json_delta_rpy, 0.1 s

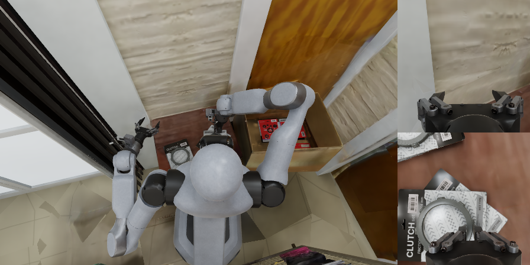R 396 -32 25, -3 14 -99, 100 9 -2, 13. L 415 324 155, 92 -27 -29, -27 -96 3, 90. Camera -176 34 1165, 45 2 -89, 2 -100 -2

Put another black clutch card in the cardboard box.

{"right": {"position": {"x": 1.0, "y": -0.3, "z": 11.2}, "grip": 0.00}}
